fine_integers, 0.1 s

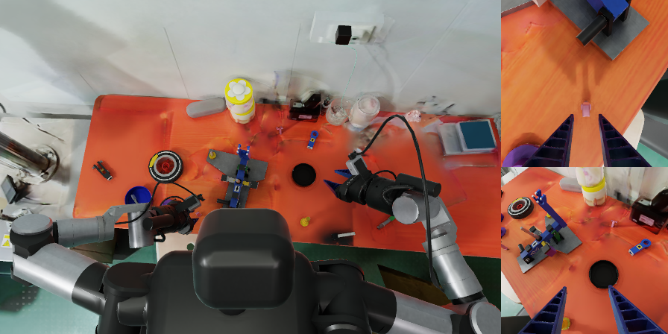R 330 -287 251, 52 58 -63, 64 -75 -17, 50. L 253 161 45, 26 -43 -86, -86 -51 0, 31. Camera 41 -34 1244, 31 0 -95, -1 -100 0
33041,-28699,25109,-23786,-7727,-10279,4961,25279,16088,4549,24400,-13805,6568,3079

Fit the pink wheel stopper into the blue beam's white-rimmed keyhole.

33023,-28679,25086,-23789,-7721,-10280,5012,25408,15931,3879,24428,-13772,6550,2974
